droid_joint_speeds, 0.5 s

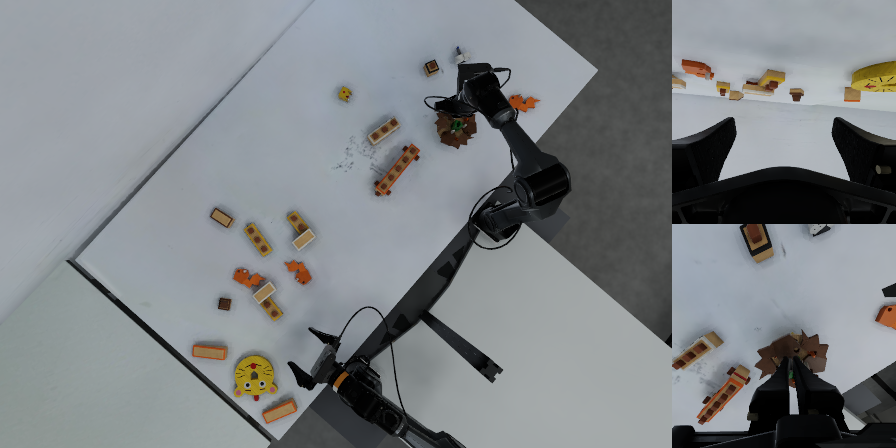R joints -25 90 -68 0 68 22, 277 -421 95, -1 1 -100, -71 -71 0, 6. L joints 4 3 0 5 25 -10, 170 319 91, 88 12 -46, -18 98 -7, 100. Camera 284 52 1340, 3 -3 -100, -75 -66 0

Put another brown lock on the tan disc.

[0.00, 0.01, 0.02, 0.00, -0.03, 0.00, 1.00, 0.00, 0.00, 0.00, 0.00, 0.00, 0.00, 0.00]
